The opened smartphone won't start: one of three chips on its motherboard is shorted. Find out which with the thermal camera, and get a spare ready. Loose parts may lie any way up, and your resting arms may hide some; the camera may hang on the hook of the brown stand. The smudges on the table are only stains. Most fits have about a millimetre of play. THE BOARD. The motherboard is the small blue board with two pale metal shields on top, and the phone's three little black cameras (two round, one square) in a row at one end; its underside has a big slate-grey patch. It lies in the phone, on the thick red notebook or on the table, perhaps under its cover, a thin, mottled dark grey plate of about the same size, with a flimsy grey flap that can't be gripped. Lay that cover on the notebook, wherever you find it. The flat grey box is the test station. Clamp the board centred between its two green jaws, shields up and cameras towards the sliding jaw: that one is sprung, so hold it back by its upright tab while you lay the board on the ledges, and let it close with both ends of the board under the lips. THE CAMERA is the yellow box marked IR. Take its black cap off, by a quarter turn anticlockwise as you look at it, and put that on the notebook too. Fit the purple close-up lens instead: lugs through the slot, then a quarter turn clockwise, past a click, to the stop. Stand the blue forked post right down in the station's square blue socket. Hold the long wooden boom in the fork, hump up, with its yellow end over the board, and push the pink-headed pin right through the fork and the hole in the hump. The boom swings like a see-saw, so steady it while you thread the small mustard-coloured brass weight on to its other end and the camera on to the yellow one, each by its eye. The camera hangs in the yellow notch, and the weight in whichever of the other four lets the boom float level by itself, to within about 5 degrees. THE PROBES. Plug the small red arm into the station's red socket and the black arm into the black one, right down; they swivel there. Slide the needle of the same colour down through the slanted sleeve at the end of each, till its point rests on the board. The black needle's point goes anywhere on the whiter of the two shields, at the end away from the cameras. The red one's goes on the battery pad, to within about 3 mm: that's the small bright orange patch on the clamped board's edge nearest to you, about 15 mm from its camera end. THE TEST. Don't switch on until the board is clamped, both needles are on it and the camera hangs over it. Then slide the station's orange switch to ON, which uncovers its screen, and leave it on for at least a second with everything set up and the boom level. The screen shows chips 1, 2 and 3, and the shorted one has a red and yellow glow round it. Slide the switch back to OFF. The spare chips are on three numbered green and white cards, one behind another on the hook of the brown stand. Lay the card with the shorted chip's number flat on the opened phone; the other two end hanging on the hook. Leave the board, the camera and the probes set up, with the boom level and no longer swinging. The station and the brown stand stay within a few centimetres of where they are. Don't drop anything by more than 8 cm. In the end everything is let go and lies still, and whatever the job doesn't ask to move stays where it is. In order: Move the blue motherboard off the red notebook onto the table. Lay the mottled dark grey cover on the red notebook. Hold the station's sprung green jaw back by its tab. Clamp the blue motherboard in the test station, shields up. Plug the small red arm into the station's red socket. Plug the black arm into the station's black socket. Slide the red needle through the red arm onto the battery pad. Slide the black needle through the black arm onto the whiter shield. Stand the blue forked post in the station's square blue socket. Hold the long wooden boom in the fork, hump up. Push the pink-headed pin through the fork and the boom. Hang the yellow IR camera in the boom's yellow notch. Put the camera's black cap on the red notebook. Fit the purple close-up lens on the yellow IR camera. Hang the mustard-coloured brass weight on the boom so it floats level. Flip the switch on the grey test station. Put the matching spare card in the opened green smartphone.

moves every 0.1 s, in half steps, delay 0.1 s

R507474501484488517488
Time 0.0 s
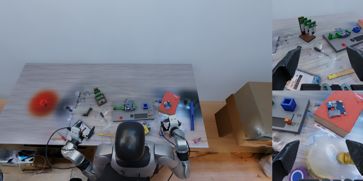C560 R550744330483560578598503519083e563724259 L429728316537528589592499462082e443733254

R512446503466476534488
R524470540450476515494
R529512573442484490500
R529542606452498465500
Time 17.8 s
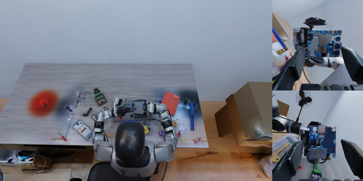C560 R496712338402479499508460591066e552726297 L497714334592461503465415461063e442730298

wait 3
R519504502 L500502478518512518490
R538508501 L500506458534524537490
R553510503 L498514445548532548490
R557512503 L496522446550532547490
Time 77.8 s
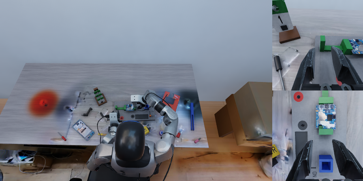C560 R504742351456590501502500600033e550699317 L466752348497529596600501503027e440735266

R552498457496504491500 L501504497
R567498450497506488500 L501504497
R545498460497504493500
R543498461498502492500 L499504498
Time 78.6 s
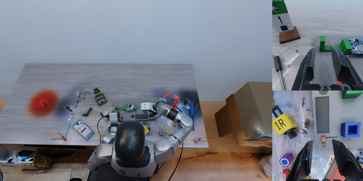C560 R524741336469595502506500600033e566695307 L466752348497529596600502503027e440735266

R551504458500504491500
R563506452501506488500
R546504462500504491500
R543508461500504491500
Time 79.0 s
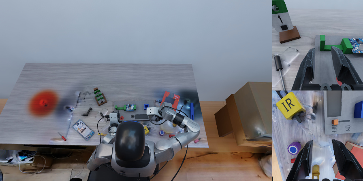C560 R532742330475597503509500600033e572693300 L466753348496529596600502503027e440735266

R552510457501504488500
R564514449500506487500
R544510463502502490500
R542512464500502491500
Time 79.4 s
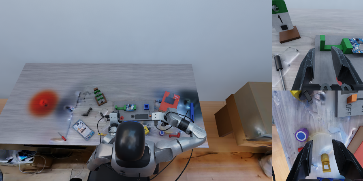C560 R543744321483599504511498599033e577688290 L466753347496529596600502503027e440735266

R551516458499502489500
R561520451498504487500
R544516463500502491500
R536516469500502491500
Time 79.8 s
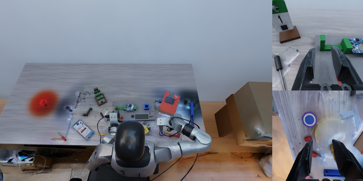C560 R551746315490599504512498599033e578683283 L466753347496529596600502503027e440735266

R534516470498502492500
R535518467496502491500
R532516474495502494500
R526516476496502495500
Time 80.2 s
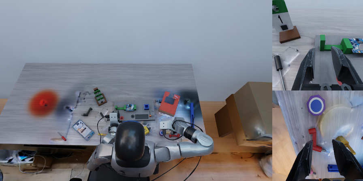C560 R556748311494600504512497599033e578679279 L466753347496529596600502503027e440735266

R528514480497504493500
R525512483497504493500
R523510484497504493500
R523510484497504495500
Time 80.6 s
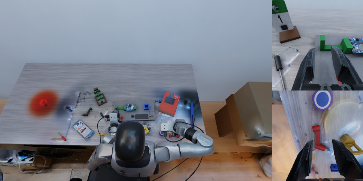C560 R558749308495600503512497599033e578677278 L466753347496529596600502503027e440735266

R523508484497504495500
R522508485497504495500
R521510483495504494500
R517508485496504495500
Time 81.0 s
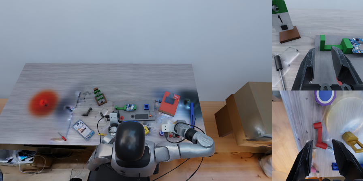C560 R560750307497600504512497599033e578676278 L466753347496529596600502503027e440735266

R516508488496504495500
R514506489496504497500
R513506489496504497500
R513506489496504497500
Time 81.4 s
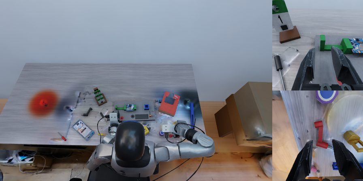C560 R560750307497600504512497599033e578676277 L466753347496529596600502503027e440735266

R513506489496504495500
R513506489496504495500
R513506489496504495500
R512506492
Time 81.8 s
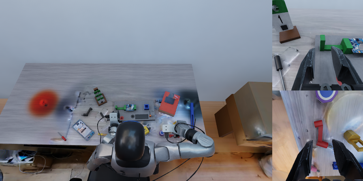C560 R561750307498600504512497599033e578676277 L466753347496529596600502503027e440735266

R512506492
R512506492
R511506490
R511506490
R511506490
R511506490
R511506490
R511506490
R512506492
R512506492
R510504493
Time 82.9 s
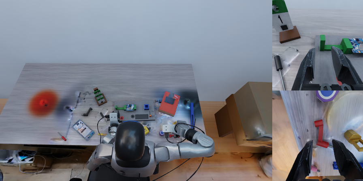C560 R561750307498600503512497599033e578676278 L466753347496529596600502503027e440735266

R507504492
R507504492
R507504492
R508504494
R508504494
R507504492
R508518494
R511530495
R513536496
R516532497
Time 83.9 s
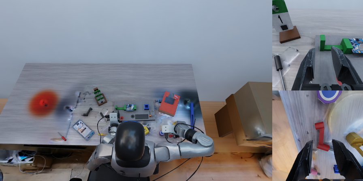C560 R561754307497600503512498599033e578679278 L466753347496529596600502503027e440735266

R513528496
R513518494
R513516494499504498500
R512518492
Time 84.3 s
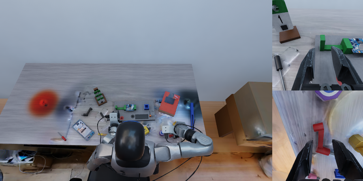C560 R561757307498600503513497599033e579682279 L466753347496529596600502503027e440735266

R510522493
R508522494
R508518494
R510512493
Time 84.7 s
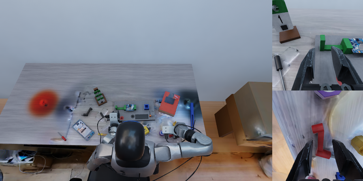C560 R561760307497600503513497599033e579684280 L466753347496529596600502503027e440735266

R510506493
R509504491
R506504490
R507504492
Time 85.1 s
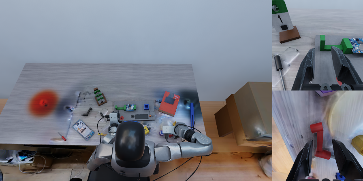C560 R562760307498600504514497599033e579684280 L466753347496529596600502503027e440735266

R507504492
R507504492
R507504492
R507504492
R507504492
R505504493
R505502496
hold
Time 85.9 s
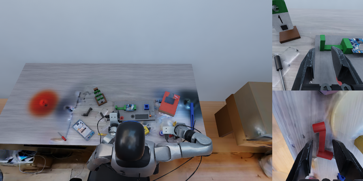C560 R562761306498600503514498599033e579685280 L466753347496529596600502503027e440735266

R502500499499500498467
R502500499499500498467
R502500499500502500482
R500500500500500500491
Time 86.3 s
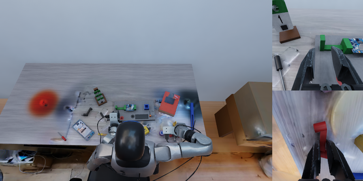C560 R563761306499600503514497599010e579685280 L466753347496529596600502503027e440735266

R500500500500500500491
R502500499500500500491
hold
hold
hold
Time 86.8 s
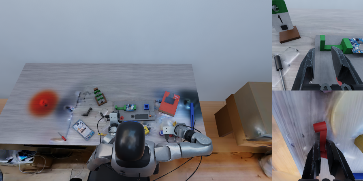C560 R563761306499600503514497599010e579684280 L466753347496529596600502503027e440735266

hold
R501482497 L530488492511524495508
R499464498 L557478484521550492508
R496452500 L576470479528566489505
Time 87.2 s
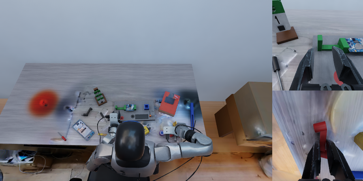C560 R564759306500600503514497599010e579683279 L468752347505527596600500495032e438734265

R487450502 L581466479530568488500
R456432519501518529491 L582466476529570486500
R422414540504534554491 L579468475529570486500
R400414555504546572491 L576468474527570487500e502508528
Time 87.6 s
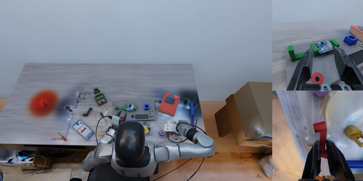C560 R561749308493600504520497598010e577675277 L482747343546509588589497454034e434731266

R398422560504550573491 L575470472527568487500e511514537
R398438560503550574491 L545482483515542490500
R399448562503550574491 L514492493506518495500
R403462565504552573491
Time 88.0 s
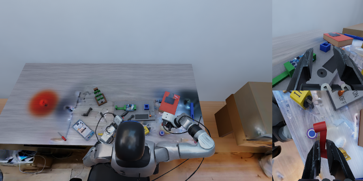C560 R542736319451586515549513586010e577675278 L493743339574494567567501426034e435732271

R403466567506552573491
R405474566506552573491 L497500504
R407480565504550573491 L497500504
R411482568506550573491 L497500504
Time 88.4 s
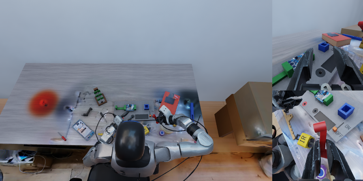C560 R526732330428559535563535569010e578684281 L493743339574494567567501426034e435732271

R414482570506552573491 L499496503
R416478570507552570491e484632512 L499496503
R418476569507552570491e464646509 L499496503
R422466573510552566491 L499496503
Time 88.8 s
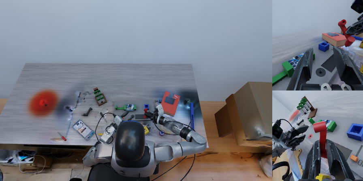C560 R510733340424526560560564548010e575704284 L493743339574494567567501426034e435732271

R427456578514552565491
R456472548508534540491
R488486521505516515491
R502490504
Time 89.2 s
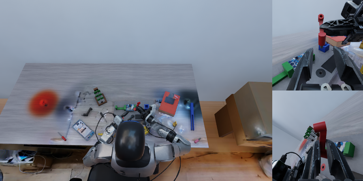C560 R501729350436504576550578538010e566722286 L493742339574494567567500426034e435732271

R495488498
R495486498
R495486498
R493486499
R492486497
R492486497
R492486497
R492486497
R493486499
R493486499
R495488498
R495488498
R495490498
R496490500
R496490500
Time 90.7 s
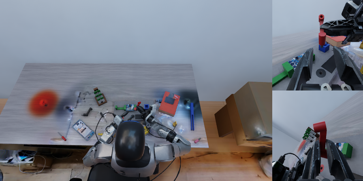C560 R502729350437504577551577538010e566722286 L493742339574494567567500426034e435732271

R496490500
R496490500
R496490500
R496490500
R497494499
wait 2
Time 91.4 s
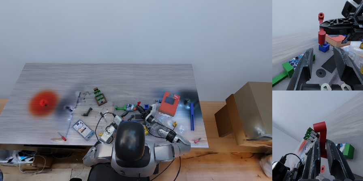C560 R501728350436503577550577539010e566722286 L493742339574494567567500426034e435733271

hold
L509500509
L520498519
L527500523
L527506518496498500500
L520508515
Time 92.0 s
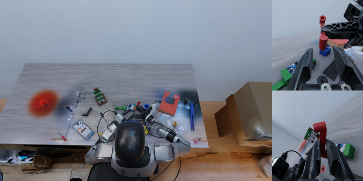C560 R501728350436503577550577539010e566722286 L496741343574492567567500426034e437734274

L515508508
L512506506
L513504505
L514504506
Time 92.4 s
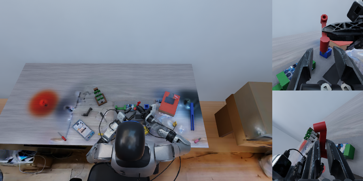C560 R501728350436503577550577539010e566722286 L498741345573493568568498427034e438735276

L514504506
L512504506
L513504505
L511504504
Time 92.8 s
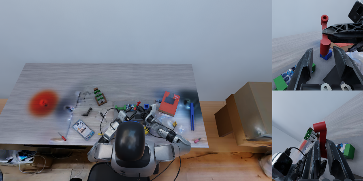C560 R501728350436503577550577539010e566722286 L500741347573493568568498427034e439735278

L510504502
L506504499
L506504499
L505504497
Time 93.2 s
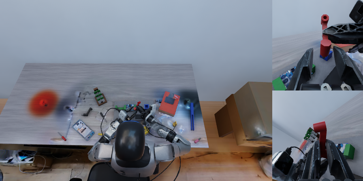C560 R501728350436503577550577539010e565722286 L500741347573493568568498427034e440735278

L505502497498500501465
L505502497500500500465
L504502500500500500480
L501504502501498502484
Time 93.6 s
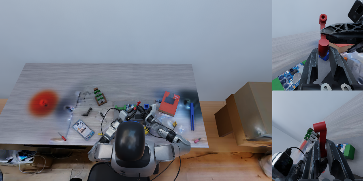C560 R501728350436502577550577539010e565722286 L501741347574493567567498426017e440735278

L501504502501500502484
L501502502501500502484
L501502502
L500504500
L500504500
L499504503
L501504502
R500500500500500500516 L500502500
R500500500500500500516 L500502500
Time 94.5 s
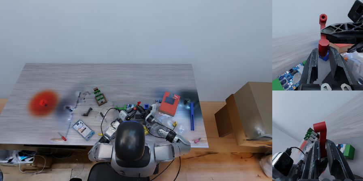C560 R501728350436502577550577539011e565722286 L501741347574493567567498426017e440736278

R500500500500500500512 L501502502
hold
hold
hold
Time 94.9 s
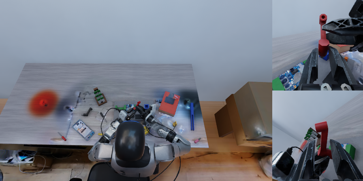C560 R501727350436502577550577539025e566722286 L501741347573494568568499426017e440735278

hold
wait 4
R514500487 L452514483486492513490
R528500471 L400528468474484528490
R534496461 L368530457464478535490
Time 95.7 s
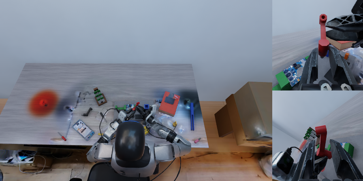C560 R502729348436504577551577538025e567721284 L495744345572502569569500428017e437733276

R534488461 L368518462466478534490
R519488475 L418514478478486519490
R506488490 L465510497494492505490e498494481
R500490500 L492514506e517520489
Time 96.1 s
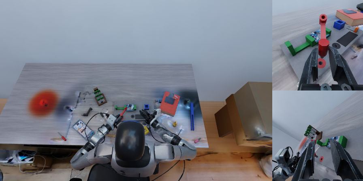C560 R508728342436503577550577538025e571718278 L476749338562526574577500436017e424721266

R500494500 L490528503
R501496502 L491522500
L495510498
L497504499
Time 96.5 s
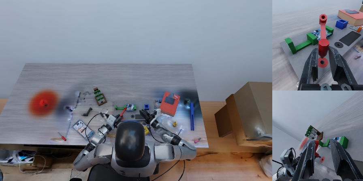C560 R507728342436503577550578539025e571718278 L475752338561526575577501437017e426724265

L497502499
L497504499
L496504497
L496504497
L496502497
L496502497
L496502497
L496502497
L496502497
L496502497
hold
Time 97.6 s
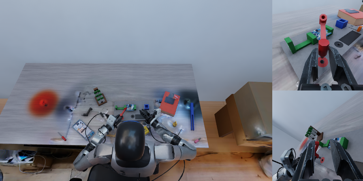C560 R508728342436502577550577539025e571718278 L475752338561527575577501437017e426724265

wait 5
L500504500
L501508497498500501490
L500512496
L500514496
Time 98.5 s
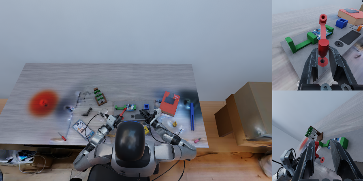C560 R508728342436502577550577539025e571718278 L475752338561527575577501437017e426723265

L501512497
L501508497
L503506496
L504504498
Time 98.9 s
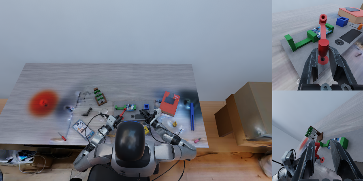C560 R508728342436502577550577539025e571718278 L475753338561527575578501437017e426724265

L502506499
L502506499
L502504499
L504504498
L504504498
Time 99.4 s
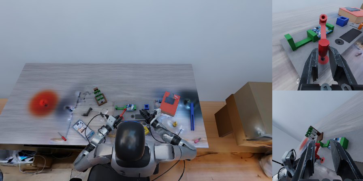C560 R508728342436502577550577539025e571718278 L475754338560528575578501437017e426724265

L504502498
L504502498
L504504498
L502504499
L502504499
L502504499
L502504499
L502504499
L502504499
L502504499
L502504499
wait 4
L503498501
hold
hold
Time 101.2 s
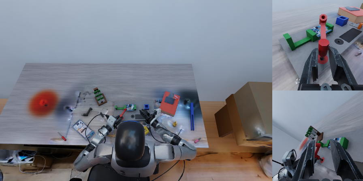C560 R508728342436502577550577539025e571718278 L475754338561528574577501437017e427724265

hold
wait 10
L500502500
L500504500
L500506500
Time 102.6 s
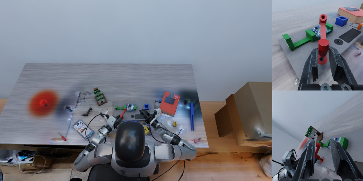C560 R508728342436502577550577539025e571718278 L475754337561528574577500437017e427724265

L498506501
L498504501
L499504498
L499506498
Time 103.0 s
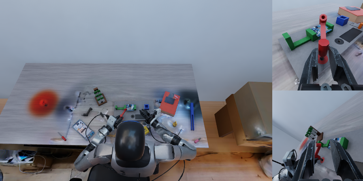C560 R508728342436502577550577539025e571718278 L475755338561528575578501437017e427724265

L499506498
L499506498
L500506500
L500506500
